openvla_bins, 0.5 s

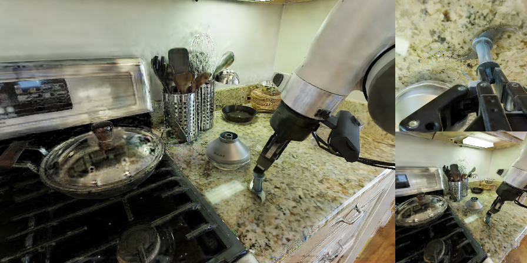R 145 84 444, -24 76 60, -60 37 -71, 13. Camera 355, 0 -89 -46

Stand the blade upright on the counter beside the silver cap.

128 128 128 128 128 127 126
